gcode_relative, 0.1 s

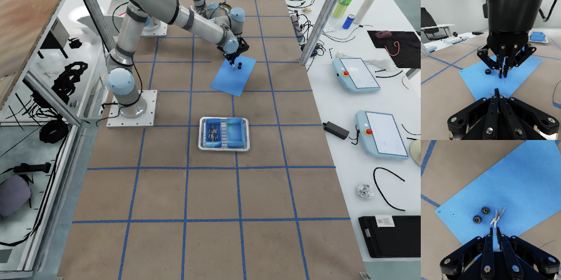R 563 -26 23, 0 0 -100, -84 -54 0, 13. L 554 42 16, 36 -75 -56, -90 -43 0, 0. Camera 419 -1112 993, 0 48 -88, 100 -1 0

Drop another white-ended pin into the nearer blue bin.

T1 G91 G1 X0.0 Y0.0 Z-0.4 A0.0 B0.0 C0.0 S12.6
